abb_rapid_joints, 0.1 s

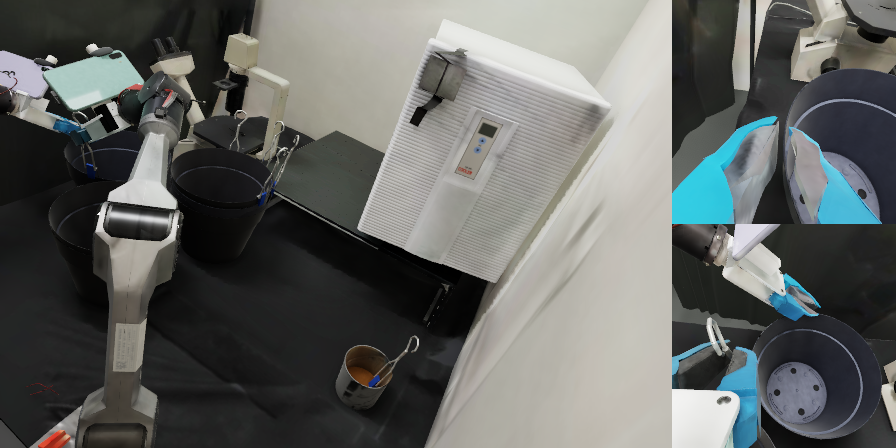R joints 39 107 -116 39 63 76, 329 165 273, 18 80 -58, 98 -7 20, 5. L joints 18 73 -55 -41 20 175, 467 324 175, 87 -6 -49, 3 -98 18, 2. Camera -262 -538 775, 81 21 -55, 42 -86 28
T_ROB_R: MoveAbsJ [39.4,107.4,-115.9,38.7,63.3,75.9], vmax, fine, tool0;
T_ROB_R: g_MoveTo 4.9;
T_ROB_L: MoveAbsJ [17.5,73.2,-54.6,-40.9,19.8,175.2], vmax, fine, tool0;
T_ROB_L: g_MoveTo 1.7;

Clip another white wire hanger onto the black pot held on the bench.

T_ROB_R: MoveAbsJ [39.2,109.0,-113.9,38.1,63.3,74.6], vmax, fine, tool0;
T_ROB_R: g_MoveTo 0.0;
T_ROB_L: MoveAbsJ [17.5,73.2,-54.6,-40.9,19.9,175.3], vmax, fine, tool0;
T_ROB_L: g_MoveTo 0.0;
